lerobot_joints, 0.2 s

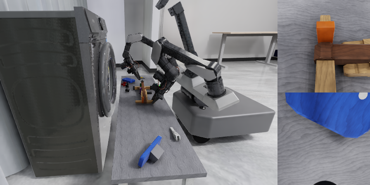R joints -7 129 -78 45 10 10, 268 -347 359, -46 18 -87, -35 -94 -1, 33. L joints -50 140 -24 -76 28 -31, 232 88 318, 51 -20 -84, -9 -98 18, 19. Camera 451 1023 770, -12 -92 -37, -99 13 -1
{"right_j1.pos": -6.7, "right_j2.pos": 128.9, "right_j3.pos": -78.4, "right_j4.pos": 44.9, "right_j5.pos": 10.3, "right_j6.pos": 10.1, "right_grip.pos": 37, "left_j1.pos": -50.3, "left_j2.pos": 140.2, "left_j3.pos": -24.0, "left_j4.pos": -76.2, "left_j5.pos": 28.1, "left_j6.pos": -31.3, "left_grip.pos": 21}

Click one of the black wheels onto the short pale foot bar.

{"right_j1.pos": -6.8, "right_j2.pos": 129.0, "right_j3.pos": -78.8, "right_j4.pos": 45.3, "right_j5.pos": 10.2, "right_j6.pos": 9.9, "right_grip.pos": 0, "left_j1.pos": -50.3, "left_j2.pos": 140.2, "left_j3.pos": -24.0, "left_j4.pos": -76.1, "left_j5.pos": 28.2, "left_j6.pos": -31.3, "left_grip.pos": 43}
